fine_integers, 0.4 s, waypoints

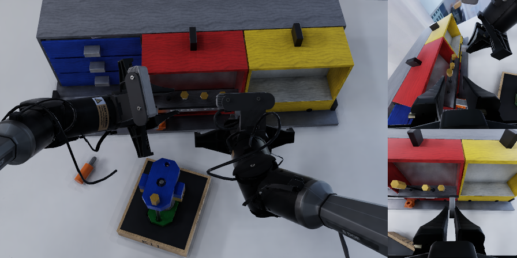R 366 -59 108, 79 5 -61, 7 -100 0, 10. L 380 63 145, 45 -77 -45, -85 -22 -49, 32. Camera -9 17 755, 48 0 -88, 1 -100 0
36587,-5910,10826,-27909,-913,-13757,986,38012,6324,14478,17166,-17929,14942,3162

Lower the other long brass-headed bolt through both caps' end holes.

36586,-5913,10825,-27911,-908,-13745,0,38267,6253,15449,16849,-17792,15245,3188
